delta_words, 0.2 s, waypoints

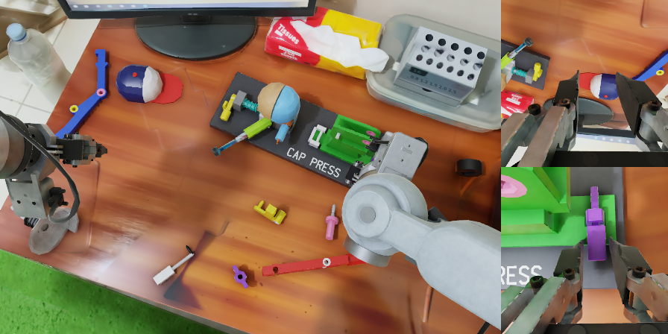R 219 804 252, 21 87 45, 91 0 -42, 21. L -226 634 229, 20 93 32, -98 16 13, 30. Camera 842, 0 95 31, 100 0 0

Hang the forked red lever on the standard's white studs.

R left 1 up 4 near 3 cw 1 open 1 L near 1 tipaway 0 open 1
